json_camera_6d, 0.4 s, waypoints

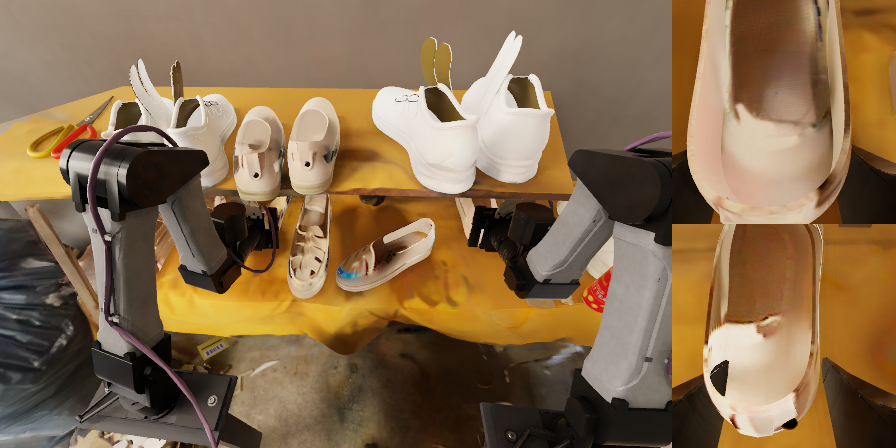R 363 9 739, 10 -48 87, 99 4 -10, 65. L -188 9 778, 10 -47 88, 100 5 -8, 72. Camera 609, -4 -65 -76
{"right": {"position": [0.363, 0.009, 0.739], "rotation": [-0.015, -0.874, -0.485, 0.995, 0.037, -0.098], "gripper": 0.065}, "left": {"position": [-0.188, 0.009, 0.778], "rotation": [0.001, -0.883, -0.469, 0.995, 0.045, -0.083], "gripper": 0.072}}

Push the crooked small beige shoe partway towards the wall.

{"right": {"position": [0.363, 0.012, 0.739], "rotation": [-0.011, -0.876, -0.482, 0.994, 0.044, -0.104], "gripper": 0.087}, "left": {"position": [-0.188, 0.007, 0.771], "rotation": [-0.007, -0.875, -0.485, 0.995, 0.041, -0.088], "gripper": 0.087}}
